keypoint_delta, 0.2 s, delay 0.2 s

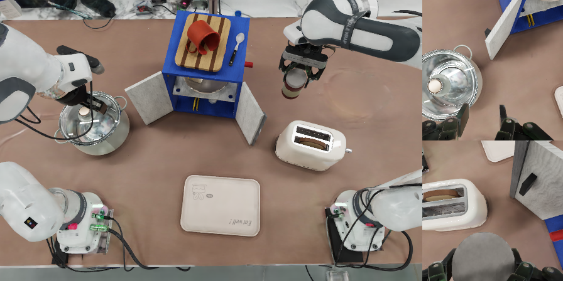R 289 750 496, -4 96 -28, -92 7 39, 69. L -342 664 351, 7 98 16, 92 0 -40, 40. Camera 1036, 0 94 35, 100 0 0

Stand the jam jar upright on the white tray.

R487498428461504521535497488 L500500500496500502504500498
